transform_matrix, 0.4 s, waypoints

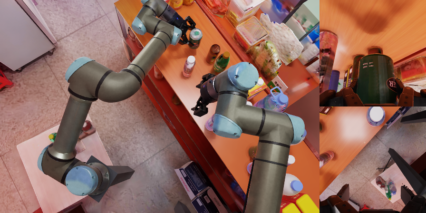R 503 93 1159, -9 26 -96, -95 -32 0, 88. L 839 264 925, 8 -85 -53, 100 10 1, 64. Camera 220 71 2058, 20 13 -97, 55 -84 0
right matrix: 0.303 -0.949 -0.090 0.503 -0.913 -0.316 0.259 0.093 -0.274 0.003 -0.962 1.159; gripper: 0.088
left matrix: -0.045 0.995 0.085 0.839 0.524 0.095 -0.846 0.264 -0.850 0.007 -0.526 0.925; gripper: 0.064

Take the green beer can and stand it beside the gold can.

right matrix: 0.294 -0.952 -0.085 0.503 -0.916 -0.306 0.261 0.093 -0.274 0.001 -0.962 1.159; gripper: 0.087
left matrix: -0.041 0.996 0.073 0.878 0.522 0.084 -0.848 0.229 -0.852 0.004 -0.524 0.857; gripper: 0.024
